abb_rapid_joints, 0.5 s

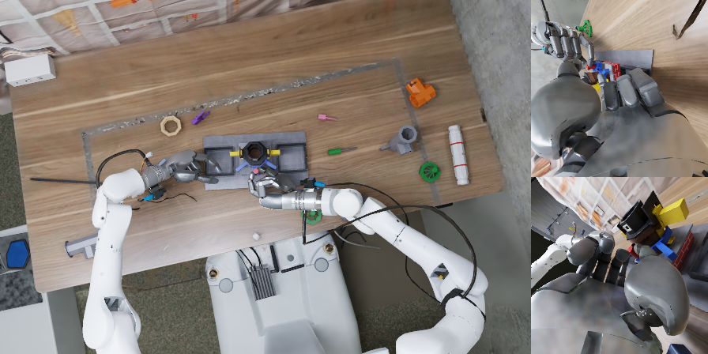R joints -37 -51 -51 -102 -157 -7 -29, 520 0 93, 92 39 -8, 40 -92 1, 13, tips -43 -148 235, -43 -169 235, -11 -127 172, 11 -127 167, 23 -134 139. L joints 17 42 44 -66 -24 3 -57, 524 114 124, -63 -69 -36, 67 -25 -70, 36, tips -74 142 220, -74 189 222, -32 148 127, -13 151 125, 2 166 111. Camera 290 20 1384, 16 -3 -99, -21 -98 0
T_ROB_R: MoveAbsJ [-36.9,-50.5,-50.6,-101.6,-156.5,-6.9,-28.9], vmax, fine, tool0;
T_ROB_R: g_MoveTo 12.5;
T_ROB_R: Set_thumb [-43.4,-147.8,235.5];
T_ROB_R: Set_index [-43.0,-169.5,235.0];
T_ROB_R: Set_middle [-10.8,-127.2,172.5];
T_ROB_R: Set_ring [10.7,-126.6,166.7];
T_ROB_R: Set_little [22.8,-133.9,139.4];
T_ROB_L: MoveAbsJ [17.3,42.1,44.0,-66.4,-23.7,2.9,-56.5], vmax, fine, tool0;
T_ROB_L: g_MoveTo 35.8;
T_ROB_L: Set_thumb [-74.1,141.6,220.0];
T_ROB_L: Set_index [-73.5,189.0,221.7];
T_ROB_L: Set_middle [-32.0,147.9,127.4];
T_ROB_L: Set_ring [-13.1,150.7,125.4];
T_ROB_L: Set_little [1.9,165.8,111.3];

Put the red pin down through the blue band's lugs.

T_ROB_R: MoveAbsJ [-35.8,-50.7,-52.5,-100.5,-156.3,-7.7,-28.1], vmax, fine, tool0;
T_ROB_R: g_MoveTo 0.0;
T_ROB_L: g_MoveTo 37.2;
T_ROB_L: Set_thumb [-73.8,142.2,219.9];
T_ROB_L: Set_index [-73.3,188.5,221.7];
T_ROB_L: Set_ring [-13.1,150.7,125.3];
